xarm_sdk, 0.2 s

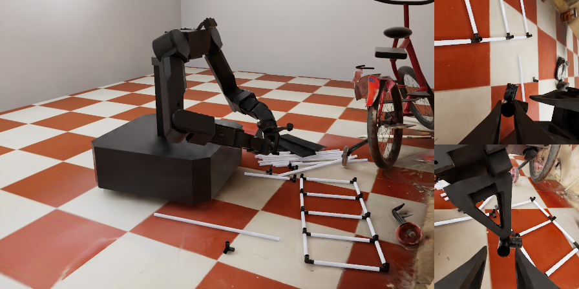R 516 -77 257, 39 81 -44, 92 -36 15, 33. L 533 -36 248, 36 -67 -65, -11 -72 69, 14. Base. Camera 855 -1695 878, -32 88 -34, 94 34 0
right.set_servo_cartesian([516.0, -77.2, 257.3, 161.2, -62.1, 85.1])
right.set_gripper_position(281)
left.set_servo_cartesian([533.0, -35.5, 247.8, 133.3, -19.6, 10.6])
left.set_gripper_position(123)
base.move(0.0, 0.0, 0.0)

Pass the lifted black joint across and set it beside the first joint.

right.set_servo_cartesian([522.2, -63.0, 250.3, 161.9, -62.3, 84.7])
right.set_gripper_position(289)
left.set_servo_cartesian([533.2, -35.2, 247.7, 133.3, -19.6, 10.6])
left.set_gripper_position(0)
